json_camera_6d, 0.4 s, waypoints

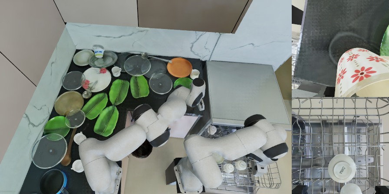R 796 499 1343, 1 48 88, -11 87 -48, 76. L 388 24 1318, 25 41 88, -15 -88 45, 5. Camera 1250, -1 -48 -88
{"right": {"position": [0.796, 0.499, 1.343], "rotation": [0.994, 0.089, -0.065, -0.109, 0.872, -0.477], "gripper": 0.076}, "left": {"position": [0.388, 0.024, 1.318], "rotation": [-0.957, 0.244, 0.154, -0.152, -0.879, 0.452], "gripper": 0.005}}

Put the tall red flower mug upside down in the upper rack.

{"right": {"position": [0.773, 0.402, 1.211], "rotation": [0.993, 0.117, 0.002, -0.102, 0.874, -0.476], "gripper": 0.078}, "left": {"position": [0.394, 0.020, 1.321], "rotation": [-0.956, 0.245, 0.161, -0.152, -0.883, 0.444], "gripper": 0.000}}
